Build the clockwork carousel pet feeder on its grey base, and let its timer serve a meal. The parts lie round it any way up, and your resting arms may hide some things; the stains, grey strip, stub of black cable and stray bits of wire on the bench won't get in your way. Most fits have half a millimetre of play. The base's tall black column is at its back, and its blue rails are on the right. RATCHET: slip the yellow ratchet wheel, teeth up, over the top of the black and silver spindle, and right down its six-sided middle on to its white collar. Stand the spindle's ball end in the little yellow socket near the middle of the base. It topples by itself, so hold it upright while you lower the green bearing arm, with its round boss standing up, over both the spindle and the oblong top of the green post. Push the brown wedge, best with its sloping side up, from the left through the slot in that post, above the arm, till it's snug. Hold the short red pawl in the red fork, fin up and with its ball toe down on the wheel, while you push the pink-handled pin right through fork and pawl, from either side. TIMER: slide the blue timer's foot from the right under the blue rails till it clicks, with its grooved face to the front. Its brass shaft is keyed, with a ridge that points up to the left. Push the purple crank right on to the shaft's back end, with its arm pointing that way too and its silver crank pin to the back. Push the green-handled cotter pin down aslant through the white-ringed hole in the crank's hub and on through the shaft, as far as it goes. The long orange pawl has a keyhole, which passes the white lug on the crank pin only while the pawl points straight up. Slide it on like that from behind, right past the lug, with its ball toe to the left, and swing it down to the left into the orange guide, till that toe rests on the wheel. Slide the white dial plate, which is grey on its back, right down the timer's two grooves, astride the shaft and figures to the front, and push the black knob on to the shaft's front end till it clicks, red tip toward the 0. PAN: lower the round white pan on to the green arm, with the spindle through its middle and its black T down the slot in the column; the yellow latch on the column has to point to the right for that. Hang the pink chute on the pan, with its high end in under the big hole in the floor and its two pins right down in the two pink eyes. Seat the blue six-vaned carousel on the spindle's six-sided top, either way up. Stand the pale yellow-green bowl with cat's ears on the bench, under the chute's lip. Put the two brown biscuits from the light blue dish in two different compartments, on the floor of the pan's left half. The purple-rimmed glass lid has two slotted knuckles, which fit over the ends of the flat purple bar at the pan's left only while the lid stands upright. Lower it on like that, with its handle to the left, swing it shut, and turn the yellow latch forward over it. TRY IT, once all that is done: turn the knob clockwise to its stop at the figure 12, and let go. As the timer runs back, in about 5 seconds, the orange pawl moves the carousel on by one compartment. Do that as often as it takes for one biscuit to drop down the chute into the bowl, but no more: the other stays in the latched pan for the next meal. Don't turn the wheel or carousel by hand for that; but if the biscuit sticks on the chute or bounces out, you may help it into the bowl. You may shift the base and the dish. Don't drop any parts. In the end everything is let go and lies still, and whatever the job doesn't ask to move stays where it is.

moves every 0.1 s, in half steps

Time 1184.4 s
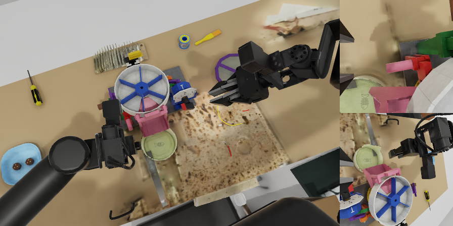C569 R528637314428569495492499600017e640577279 L463687290501598518599496516047e412615219

L384490489495522503500
L384490489495518503500
L384490489495516503500
L386488490497516501500
L385488491497516501500
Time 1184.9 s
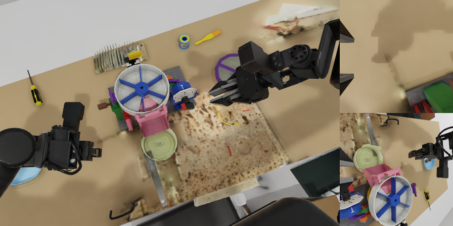C569 R528637314428569495492499600017e640577279 L432686286501599513600499498047e405604214

L386490490497516501500
L390490491497516501500
L390490489496516501500
L392490489496516501500
L391494487496516501500
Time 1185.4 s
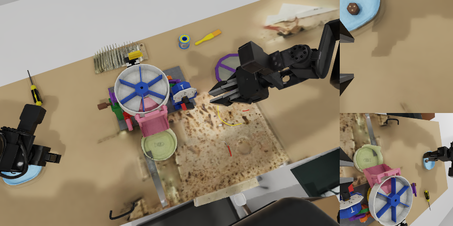C569 R528637314428569495492499600017e640577279 L402685282502600509599500483047e402597211

L391498487496518501500
L388500484495520503500
L390504483494522505500
L390508483492524504500
L416514486491526501500
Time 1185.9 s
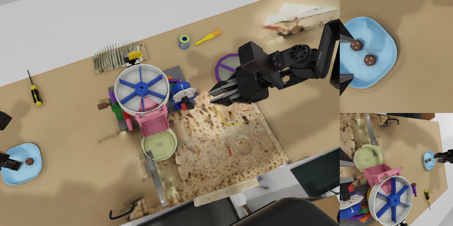C569 R528637314428569495492499600017e640577279 L373686278501600503593501462047e401592211

L442520492491528503500
L477514499496518501500
L499504502
L507500504
L508500502
